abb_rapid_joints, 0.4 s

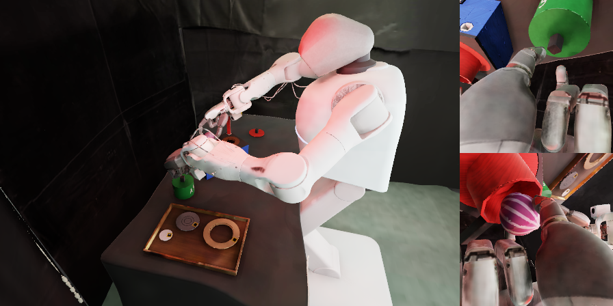R joints 91 -28 -12 81 -66 -2 -26, 545 36 168, 1 50 -87, -100 3 1, 47, tips -49 -68 200, -48 -128 200, -24 -78 95, -3 -79 90, 15 -86 80. L joints 57 -46 33 74 -104 21 -16, 589 251 113, 11 -23 -97, 95 30 4, 26, tips -47 77 195, -46 112 195, -26 77 97, -6 78 92, 12 85 81. Camera 159 968 784, 24 -78 -58, -95 -30 0
T_ROB_R: MoveAbsJ [90.7,-27.7,-11.9,81.3,-65.9,-2.1,-25.7], vmax, fine, tool0;
T_ROB_R: g_MoveTo 47.4;
T_ROB_R: Set_thumb [-49.3,-67.7,199.7];
T_ROB_R: Set_index [-48.4,-128.3,200.4];
T_ROB_R: Set_middle [-24.3,-77.8,95.4];
T_ROB_R: Set_ring [-2.8,-79.0,90.2];
T_ROB_R: Set_little [14.7,-86.1,80.1];
T_ROB_L: MoveAbsJ [57.4,-45.6,32.6,73.9,-104.4,21.0,-16.4], vmax, fine, tool0;
T_ROB_L: g_MoveTo 26.2;
T_ROB_L: Set_thumb [-46.8,77.0,195.2];
T_ROB_L: Set_index [-45.6,112.1,194.8];
T_ROB_L: Set_middle [-26.4,77.3,97.4];
T_ROB_L: Set_ring [-5.5,78.4,91.8];
T_ROB_L: Set_little [12.5,85.1,81.2];

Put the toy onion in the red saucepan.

T_ROB_R: MoveAbsJ [90.8,-27.4,-12.8,80.9,-65.8,-3.0,-25.1], vmax, fine, tool0;
T_ROB_R: g_MoveTo 0.0;
T_ROB_R: Set_thumb [-49.3,-67.6,199.7];
T_ROB_R: Set_ring [-2.8,-79.1,90.1];
T_ROB_L: g_MoveTo 28.9;
T_ROB_L: Set_thumb [-46.5,77.5,195.0];
T_ROB_L: Set_index [-45.4,111.5,194.6];
T_ROB_L: Set_ring [-5.6,78.5,91.7];
